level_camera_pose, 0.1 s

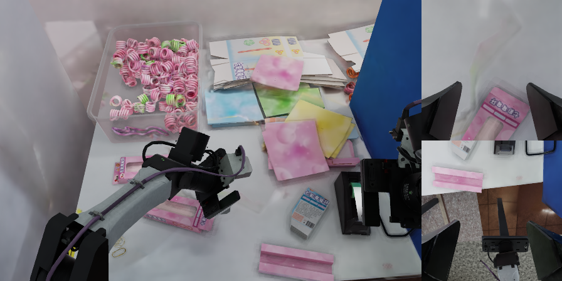R 265 552 254, 2 88 47, 100 1 -7, 87. L -28 775 431, 63 75 22, 24 9 -97, 86. Camera 855, -6 79 61, 100 7 0
R566638314502588547600501493087 L493694358563575522524509403086

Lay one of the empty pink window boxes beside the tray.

L482689355565576509504508400087
